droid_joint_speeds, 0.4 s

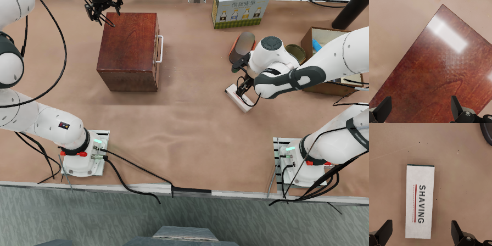R joints 45 -7 -2 -157 -3 151 4, 285 -255 104, 2 -1 -100, 67 -74 2, 88. L joints -16 -8 0 -120 -2 110 -54, 488 382 331, 0 0 -100, 63 -77 0, 88. Camera -248 27 1080, 34 2 -94, 4 -100 0

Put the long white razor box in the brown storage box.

[0.01, 0.07, 0.01, 0.01, 0.01, 0.06, -0.01, 0.00, 0.00, 0.00, 0.00, 0.00, 0.00, 0.00, 0.00, 0.00]
